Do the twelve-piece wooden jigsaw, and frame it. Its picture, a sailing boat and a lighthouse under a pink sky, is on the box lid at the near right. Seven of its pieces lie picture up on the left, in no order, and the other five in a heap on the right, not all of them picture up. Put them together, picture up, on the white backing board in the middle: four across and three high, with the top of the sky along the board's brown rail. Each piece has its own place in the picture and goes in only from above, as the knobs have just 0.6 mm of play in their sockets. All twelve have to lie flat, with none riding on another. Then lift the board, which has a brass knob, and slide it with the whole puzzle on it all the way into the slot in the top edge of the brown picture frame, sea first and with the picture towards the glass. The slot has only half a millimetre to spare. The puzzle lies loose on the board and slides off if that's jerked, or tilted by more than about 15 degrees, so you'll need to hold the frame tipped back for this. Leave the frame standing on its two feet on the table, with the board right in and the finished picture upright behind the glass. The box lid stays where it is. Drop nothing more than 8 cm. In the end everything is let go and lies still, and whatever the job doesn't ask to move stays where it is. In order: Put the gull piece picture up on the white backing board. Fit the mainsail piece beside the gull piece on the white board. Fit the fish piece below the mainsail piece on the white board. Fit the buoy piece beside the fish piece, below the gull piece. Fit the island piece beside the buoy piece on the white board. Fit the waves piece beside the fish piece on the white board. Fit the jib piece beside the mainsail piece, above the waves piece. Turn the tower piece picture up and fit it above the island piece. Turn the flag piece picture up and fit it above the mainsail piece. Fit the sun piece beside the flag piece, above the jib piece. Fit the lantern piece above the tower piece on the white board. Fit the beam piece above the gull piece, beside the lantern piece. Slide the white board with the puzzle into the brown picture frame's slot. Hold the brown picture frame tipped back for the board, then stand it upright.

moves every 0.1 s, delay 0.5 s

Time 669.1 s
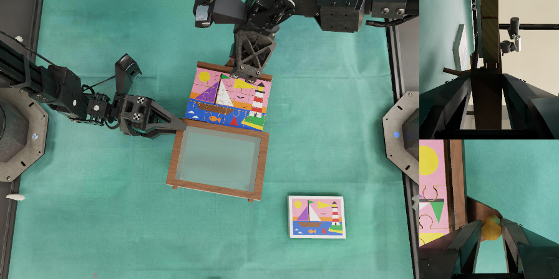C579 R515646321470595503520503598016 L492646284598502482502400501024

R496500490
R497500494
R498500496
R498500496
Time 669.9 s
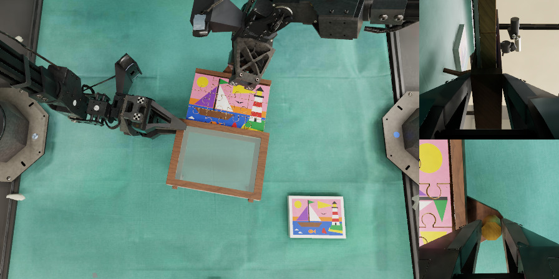C579 R515646318471596502518503598016 L492646284598502482502400501024

hold
hold
hold
hold
hold
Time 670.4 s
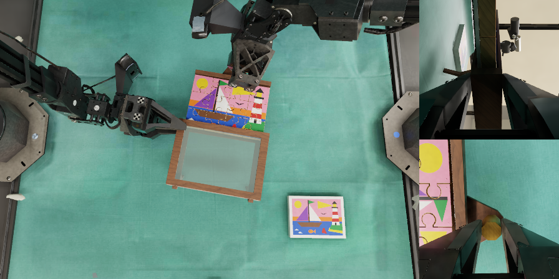C579 R514646317471596502517503598016 L492646284598502482502400501024

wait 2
R499501498
R499502495499501500490
R499503493498502500490
R499502493
R499502492
R499502491
R500502491
R500502491
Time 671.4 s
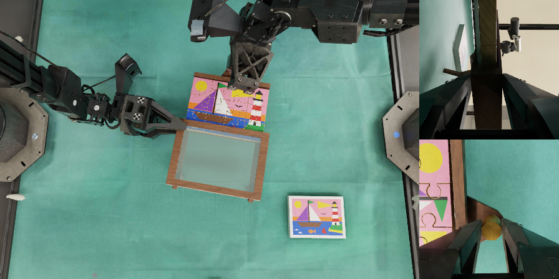C579 R514646315471596502517503599016 L492646284598502482502400501024

R500502491
R500501490
R500501488
R500502487
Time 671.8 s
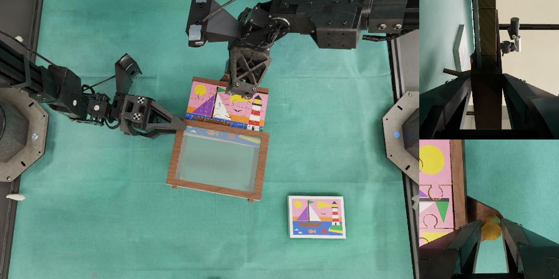C579 R513646313471596501517504598016 L492646284598502482502400501024

R500501488
R501501491
R502500492
R501500489
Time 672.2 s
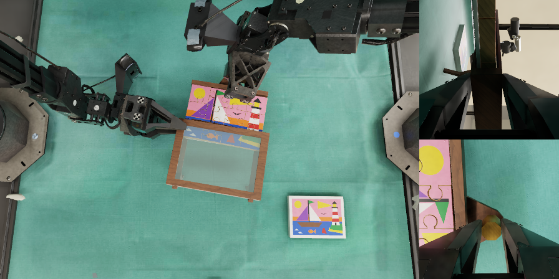C579 R512646311471596502518504598016 L492646284598502482502400501024

R501500487
R500499485
R500500483
R500499487
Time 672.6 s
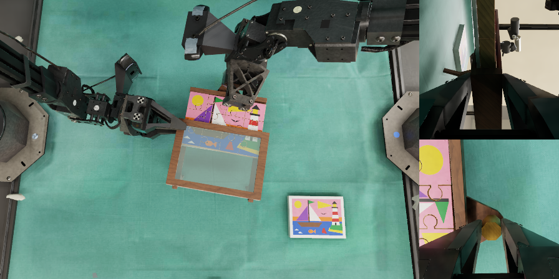C579 R512646308471596502518504598016 L492646284598502482502400501024

R502499492
R502499491
R501499489
R500498487
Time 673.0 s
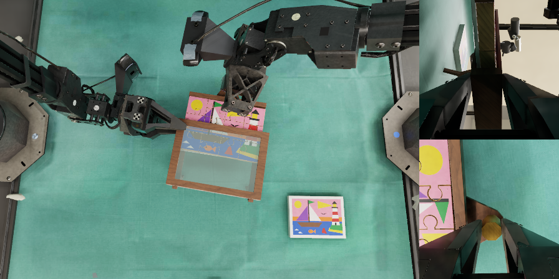C579 R511647304471596501518504598016 L491646284598502482502400501024

R499499484
R500500500500500500490
R500500500
R501500504
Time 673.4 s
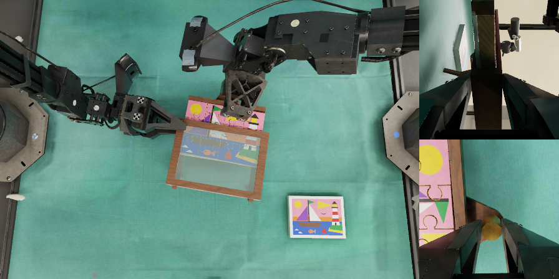C579 R511646304472596502519503598016 L491646284598502482502400501024

R501500503
R501500504
R502499507
R503499509499501501490
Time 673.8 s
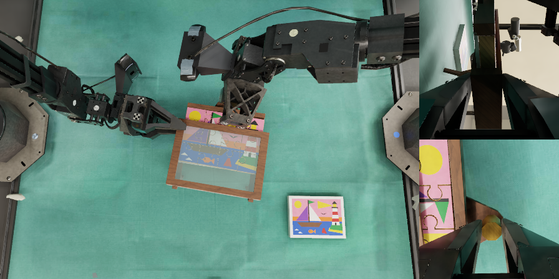C579 R511646300472596502518504598016 L491646284598502482502400501024

R504499508
R503499507
R503499504
R502499502
R502499503
R502499502
R502499502
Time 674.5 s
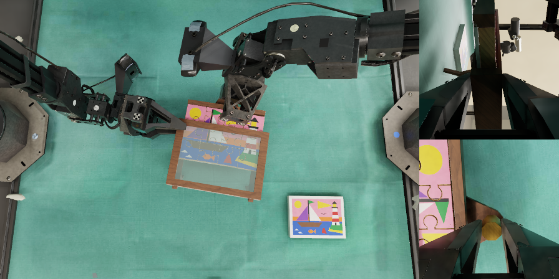C579 R511646302471596501518504598016 L491646284598502482502400501024

R502499502
R502499502
R502499501
hold
hold
